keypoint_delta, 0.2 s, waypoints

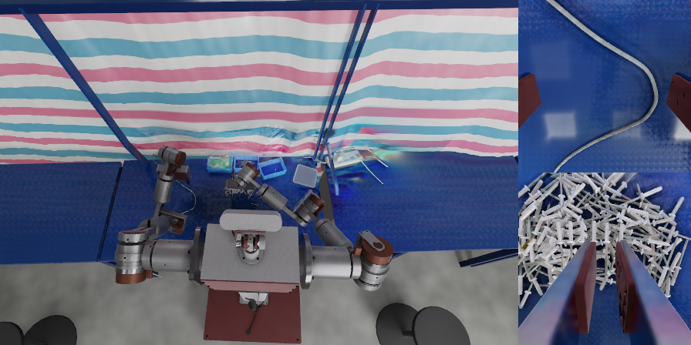R -88 1368 664, -3 92 39, 100 5 -5, 11. L -422 1314 654, -1 100 -2, 100 0 -5, 84. Camera 1421, 1 88 48, 100 -1 0

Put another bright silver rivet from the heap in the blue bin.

R500502500504501500495501500 L500500500
